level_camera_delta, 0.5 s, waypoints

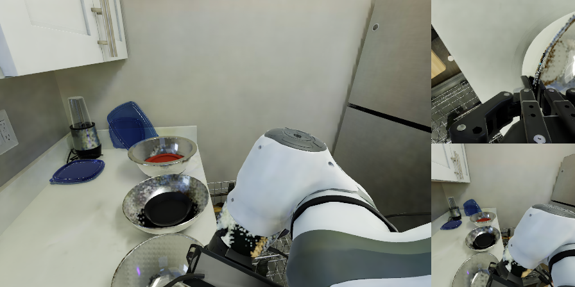R -8 420 254, -30 95 6, -93 -31 20, 10. Camera 505, 1 41 91, 100 -2 0

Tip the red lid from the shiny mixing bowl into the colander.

R511445523501501502537
